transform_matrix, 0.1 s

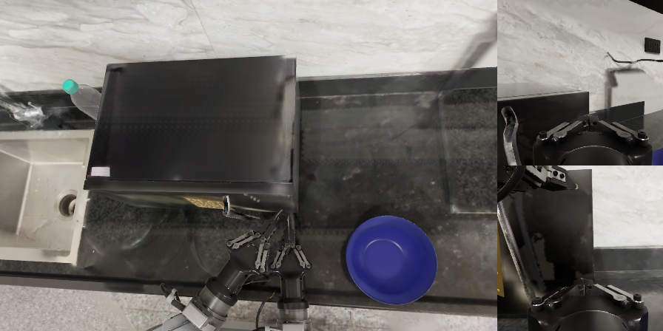R 573 -138 77, 100 7 0, 7 -100 -1, 0. L 569 -129 212, 82 -57 0, -57 -82 0, 0. Camera 476 -193 885, 27 18 -95, 5 -98 -17
right matrix: 0.004 0.070 0.998 0.573 -0.009 -0.998 0.070 -0.138 1.000 -0.009 -0.004 0.077; gripper: 0.000
left matrix: -0.005 -0.573 0.820 0.569 0.001 -0.820 -0.573 -0.129 1.000 -0.002 0.005 0.212; gripper: 0.000

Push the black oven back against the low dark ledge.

right matrix: 0.004 0.071 0.997 0.573 -0.009 -0.997 0.071 -0.138 1.000 -0.009 -0.003 0.077
left matrix: 0.000 -0.579 0.816 0.571 0.000 -0.816 -0.579 -0.132 1.000 0.000 0.000 0.211
